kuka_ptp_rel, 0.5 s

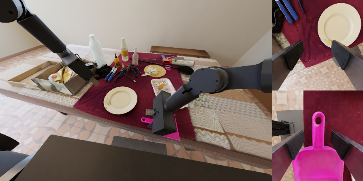R joints 53 100 121 97 4 38 -61, 302 -41 33, 0 28 -96, 100 -3 -1, 54. L joints -74 58 45 -108 -143 70 -13, 429 289 160, 21 -15 -97, -58 -82 0, 57. Torso joints 398. Base. Head 8 49. Camera 148 13 438, 65 9 -75, 14 -99 0

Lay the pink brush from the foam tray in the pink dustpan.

R: PTP_REL {A1 0.23, A2 2.55, A3 -8.56, A4 -20.45, A5 -5.42, A6 25.88, A7 4.20}
R: GRIP(54.5)
